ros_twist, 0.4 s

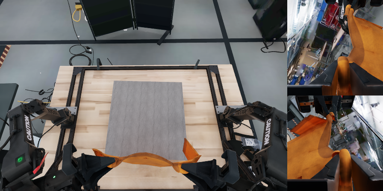R -261 -86 501, 35 94 -2, 44 -14 89, 12. L -246 98 496, 35 -94 -5, -45 -12 -88, 12. Camera -258 13 926, 42 0 -91, -1 -100 -1

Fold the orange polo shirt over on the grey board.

right_twist: {linear: {x: 0.053, y: 0.000, z: -0.011}, angular: {x: -0.01, y: 0.13, z: -0.08}}
right_gripper: {position: 0.000}
left_twist: {linear: {x: 0.052, y: -0.005, z: -0.011}, angular: {x: 0.00, y: 0.12, z: 0.09}}
left_gripper: {position: 0.000}
